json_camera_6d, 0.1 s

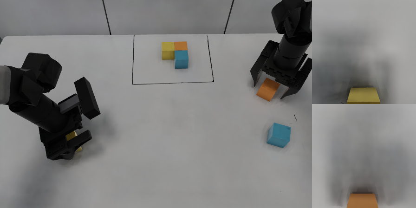R 314 -40 680, 20 37 91, 79 48 -37, 74. L -225 99 606, 29 46 84, 39 74 -54, 74. Camera 571, -3 -57 -82
{"right": {"position": [0.314, -0.040, 0.680], "rotation": [0.573, -0.796, 0.194, 0.794, 0.481, -0.373], "gripper": 0.074}, "left": {"position": [-0.225, 0.099, 0.606], "rotation": [0.872, -0.489, -0.038, 0.393, 0.743, -0.542], "gripper": 0.074}}

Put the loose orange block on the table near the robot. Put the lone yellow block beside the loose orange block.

{"right": {"position": [0.314, -0.040, 0.680], "rotation": [0.572, -0.797, 0.193, 0.794, 0.480, -0.372], "gripper": 0.072}, "left": {"position": [-0.224, 0.099, 0.606], "rotation": [0.870, -0.492, -0.036, 0.397, 0.741, -0.542], "gripper": 0.072}}
